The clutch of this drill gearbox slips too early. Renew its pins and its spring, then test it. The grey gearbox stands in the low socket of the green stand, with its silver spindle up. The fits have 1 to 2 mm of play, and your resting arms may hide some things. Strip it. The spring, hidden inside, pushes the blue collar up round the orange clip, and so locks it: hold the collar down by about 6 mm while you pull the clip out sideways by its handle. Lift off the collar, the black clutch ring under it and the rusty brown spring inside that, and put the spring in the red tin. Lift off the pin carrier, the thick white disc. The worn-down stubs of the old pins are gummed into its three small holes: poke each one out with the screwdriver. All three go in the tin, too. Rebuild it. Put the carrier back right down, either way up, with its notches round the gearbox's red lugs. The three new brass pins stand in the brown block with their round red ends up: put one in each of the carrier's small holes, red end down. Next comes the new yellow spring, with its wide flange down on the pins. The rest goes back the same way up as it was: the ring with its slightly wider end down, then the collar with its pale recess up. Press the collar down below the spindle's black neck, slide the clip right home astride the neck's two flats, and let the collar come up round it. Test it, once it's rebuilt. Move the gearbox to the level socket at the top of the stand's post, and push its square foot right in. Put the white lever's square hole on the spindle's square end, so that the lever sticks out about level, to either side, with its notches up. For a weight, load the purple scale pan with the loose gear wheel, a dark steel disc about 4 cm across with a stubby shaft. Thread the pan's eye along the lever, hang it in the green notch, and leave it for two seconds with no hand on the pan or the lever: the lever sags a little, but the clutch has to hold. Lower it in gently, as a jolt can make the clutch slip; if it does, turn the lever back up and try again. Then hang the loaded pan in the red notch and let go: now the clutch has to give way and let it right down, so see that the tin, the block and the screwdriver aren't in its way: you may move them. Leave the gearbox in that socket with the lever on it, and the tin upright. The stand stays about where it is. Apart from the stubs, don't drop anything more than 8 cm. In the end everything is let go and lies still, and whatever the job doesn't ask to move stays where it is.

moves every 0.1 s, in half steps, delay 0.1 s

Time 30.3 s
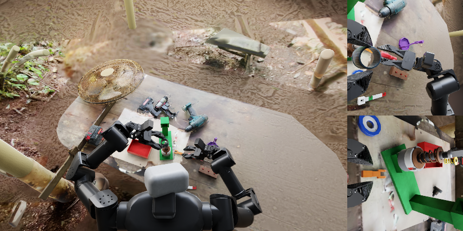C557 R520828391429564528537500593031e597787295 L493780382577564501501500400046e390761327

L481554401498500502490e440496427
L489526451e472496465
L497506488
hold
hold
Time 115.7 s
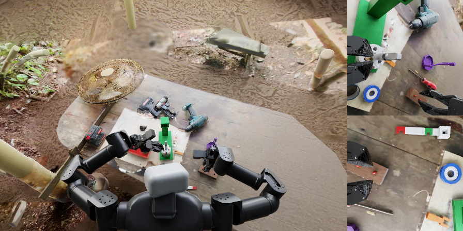C557 R554828364483599500499500600025e619753306 L488809390569570518525500403007e385760323

L502496500
L502496500
L502496500
L502496500
L502496500
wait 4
L500504498500502502493
L500508498
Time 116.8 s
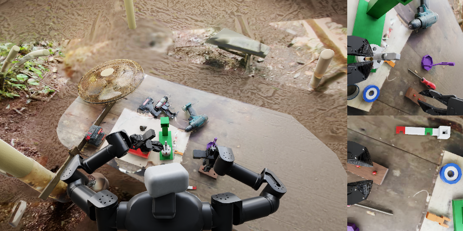C557 R554828364483599500499500600025e619753306 L488808390569570518525500403007e385760323

L500508498
L500510498
L500510500
L498512500
L498512500
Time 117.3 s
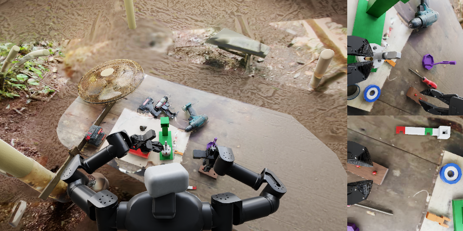C557 R554828364483599500499500600025e619753306 L488809389569571518524501403007e385760323

L498514500
L498514500
L498514500
L498514498
L498514500
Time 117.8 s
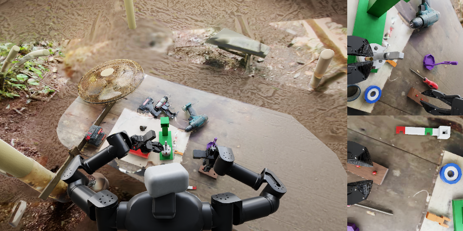C557 R554828364483599500499500600025e619753306 L488811389569571518524501403007e385761323

L498514500
L498514500
L498516500
L498516500
L498516498
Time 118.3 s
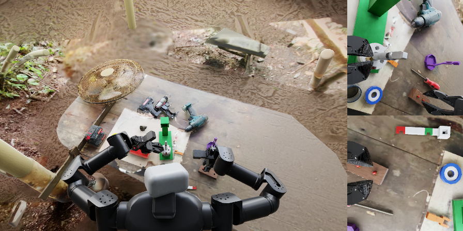C557 R554828364483599500499500600025e619753306 L488813389569571518524501403007e385761322

L500514498
L498514500
L498510500
L498508500
L498506500
